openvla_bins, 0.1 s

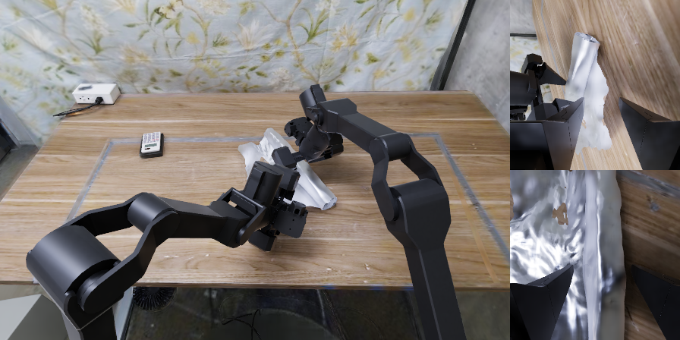R 122 -16 825, -20 40 89, 90 -29 33, 70. L 71 79 712, 48 -5 88, -30 93 21, 41. Camera 635, -3 -68 -73

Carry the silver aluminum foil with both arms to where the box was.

129 126 125 128 128 128 207 126 128 124 128 129 127 143
